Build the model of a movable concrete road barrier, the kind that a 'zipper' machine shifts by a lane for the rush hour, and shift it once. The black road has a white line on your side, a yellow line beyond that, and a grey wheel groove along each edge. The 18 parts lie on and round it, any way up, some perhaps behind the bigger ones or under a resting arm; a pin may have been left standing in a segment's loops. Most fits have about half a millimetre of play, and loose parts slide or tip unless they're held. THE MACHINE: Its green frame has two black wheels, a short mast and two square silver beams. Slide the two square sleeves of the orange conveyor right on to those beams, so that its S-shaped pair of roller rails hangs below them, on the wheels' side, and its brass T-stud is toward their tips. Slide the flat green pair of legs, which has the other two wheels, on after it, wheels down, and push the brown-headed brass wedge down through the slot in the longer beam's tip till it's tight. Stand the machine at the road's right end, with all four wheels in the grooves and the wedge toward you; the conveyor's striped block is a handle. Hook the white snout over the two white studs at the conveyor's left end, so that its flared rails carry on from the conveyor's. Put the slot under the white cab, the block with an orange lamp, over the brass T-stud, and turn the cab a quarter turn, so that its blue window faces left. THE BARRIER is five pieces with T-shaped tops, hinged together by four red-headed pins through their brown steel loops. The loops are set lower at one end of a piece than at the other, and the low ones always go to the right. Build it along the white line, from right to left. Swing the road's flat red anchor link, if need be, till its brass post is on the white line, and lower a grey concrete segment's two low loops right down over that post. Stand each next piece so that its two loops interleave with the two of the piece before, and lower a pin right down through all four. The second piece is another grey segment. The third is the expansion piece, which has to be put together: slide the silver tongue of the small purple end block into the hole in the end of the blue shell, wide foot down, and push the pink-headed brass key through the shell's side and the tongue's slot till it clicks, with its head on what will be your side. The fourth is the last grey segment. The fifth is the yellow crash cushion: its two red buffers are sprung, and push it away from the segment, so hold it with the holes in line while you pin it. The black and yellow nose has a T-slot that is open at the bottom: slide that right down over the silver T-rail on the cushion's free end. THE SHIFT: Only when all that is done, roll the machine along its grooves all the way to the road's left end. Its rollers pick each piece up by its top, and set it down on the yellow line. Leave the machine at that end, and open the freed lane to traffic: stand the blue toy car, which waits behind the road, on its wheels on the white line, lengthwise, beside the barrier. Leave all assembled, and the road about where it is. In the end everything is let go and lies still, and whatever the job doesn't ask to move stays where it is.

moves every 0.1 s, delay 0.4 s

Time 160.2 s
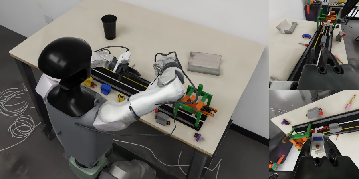C547 R538700427517597514429503570028e526639381 L508709461588542479477500403018e426691450

R517496499498493500490
R511496499499496500490
R508501499500497500490
R505504499500498501490
R505506500500498501490
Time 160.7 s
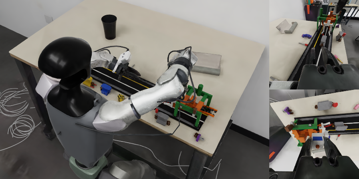C547 R546699427513598514419503558028e526642385 L508709461588542479477500403018e426691450

R505506500501498501490
R504506501501498502490
R504505500
R505501500
R503500500
